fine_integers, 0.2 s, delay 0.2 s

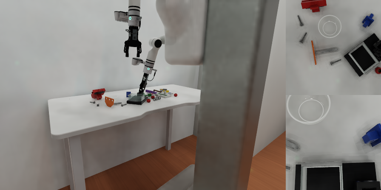R 355 7 50, 22 15 -96, 59 -81 1, 36. L 252 137 292, 8 0 -100, 1 -100 0, 62. Camera -428 576 273, 78 -58 -24, -60 -80 0
35464,689,4969,-28876,-9429,-3979,3604,25248,13712,29181,-31368,-79,-1235,6200

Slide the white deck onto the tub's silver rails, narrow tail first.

34796,927,4950,-28798,-9520,-3868,2281,25260,13694,29210,-31358,-73,-1223,6200
